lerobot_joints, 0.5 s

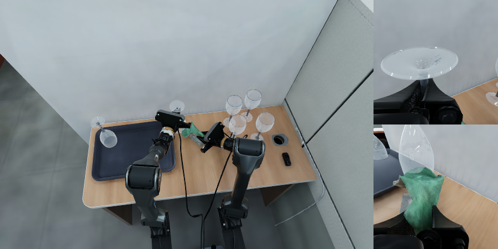R joints -19 112 -39 -76 -57 25, 379 -78 63, 61 67 -42, 74 -67 -1, 25. L joints -13 96 -43 19 -39 -12, 449 23 197, 90 -39 -18, -39 -92 -1, 7. Camera -173 26 1047, 54 -4 -84, -11 -99 -3
{"right_j1.pos": -19.4, "right_j2.pos": 111.9, "right_j3.pos": -38.8, "right_j4.pos": -75.7, "right_j5.pos": -57.2, "right_j6.pos": 24.6, "right_grip.pos": 25, "left_j1.pos": -12.7, "left_j2.pos": 96.0, "left_j3.pos": -42.7, "left_j4.pos": 18.7, "left_j5.pos": -38.6, "left_j6.pos": -12.0, "left_grip.pos": 7}

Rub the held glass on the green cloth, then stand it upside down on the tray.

{"right_j1.pos": -23.1, "right_j2.pos": 111.4, "right_j3.pos": -37.2, "right_j4.pos": -78.4, "right_j5.pos": -59.0, "right_j6.pos": 23.5, "right_grip.pos": 0, "left_j1.pos": 5.3, "left_j2.pos": 107.2, "left_j3.pos": -60.4, "left_j4.pos": 81.0, "left_j5.pos": -62.2, "left_j6.pos": -48.7, "left_grip.pos": 0}
